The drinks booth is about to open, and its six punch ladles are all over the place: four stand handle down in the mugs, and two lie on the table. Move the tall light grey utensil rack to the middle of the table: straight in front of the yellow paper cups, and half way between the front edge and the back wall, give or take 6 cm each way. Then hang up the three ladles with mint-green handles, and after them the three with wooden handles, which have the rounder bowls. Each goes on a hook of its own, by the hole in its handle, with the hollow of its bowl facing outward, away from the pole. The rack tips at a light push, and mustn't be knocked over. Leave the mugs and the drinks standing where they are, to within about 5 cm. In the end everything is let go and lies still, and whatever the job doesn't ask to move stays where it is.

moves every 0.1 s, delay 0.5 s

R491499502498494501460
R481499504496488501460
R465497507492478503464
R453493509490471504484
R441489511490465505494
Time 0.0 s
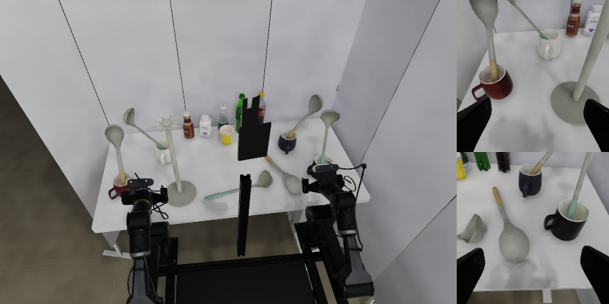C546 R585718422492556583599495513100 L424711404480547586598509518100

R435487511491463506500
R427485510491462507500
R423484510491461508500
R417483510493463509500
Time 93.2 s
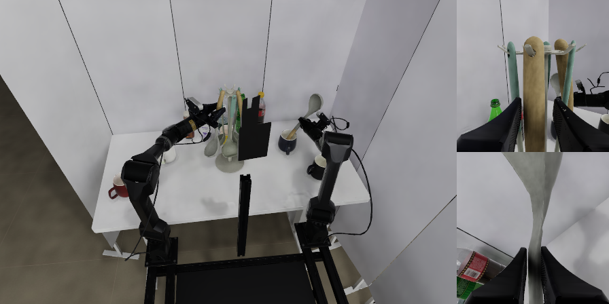C546 R589727526475522594569572502013 L492674481576490564564502423033

R479502444482518495490 L518523458524511523500
R476518435477511487490 L535530463529515526500
R476525432474504482490 L543533466530517526500
R475525432472495481490 L547536469531519525500
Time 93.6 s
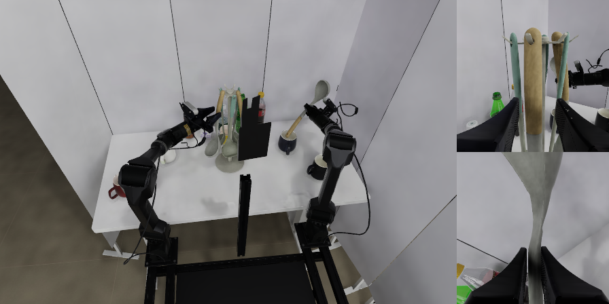C546 R593710527479523595569572497013 L487678475577492563564504423041

R473526433470489483490 L549541472530519523500
R470525433470484487490 L550543475530519522500
R470524434471481490490 L550543477531519521500
R469522437472482496490 L549542480533518519500
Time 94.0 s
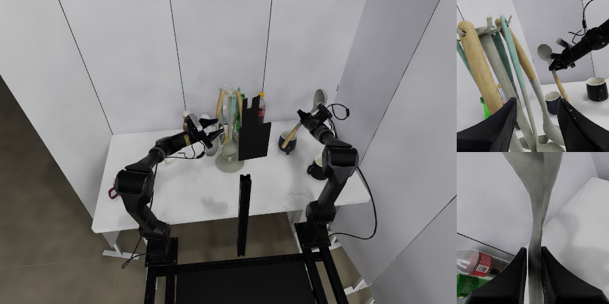C546 R587715507499547588574559469013 L493685463586499551547537420043

R468520440473483501490 L548540481534518517500
R471513453479489506490 L548540482535519515500
R475507465484494508490 L548540483536519514500
R484499484493498507490 L549540483537519513500
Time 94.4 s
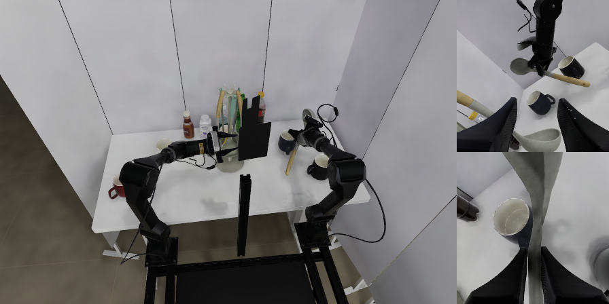C546 R579728481503577564588528463013 L511698453595511529513570430043

R491494498500500505490 L549540483537518512500
R496491506504501503490 L549538485536517510500
R498490509505502502490 L548537487534516508500
R498489509505502502490 L543529493526512505500
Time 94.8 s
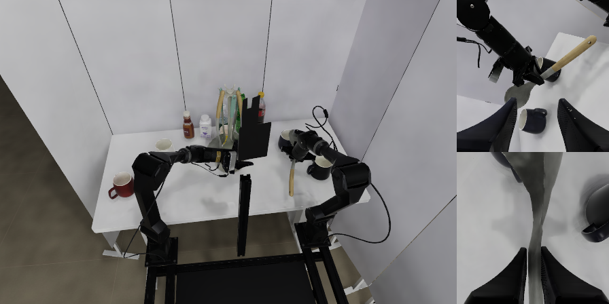C546 R571736459496594534595514473013 L528712445597523512483590459043

R498489509505502503490 L537522497519508503500
R498490509505502502490 L523511502511503502500
R498491508504501502490 L512503505506500501500
R498493507503501502490 L504498507503498500500
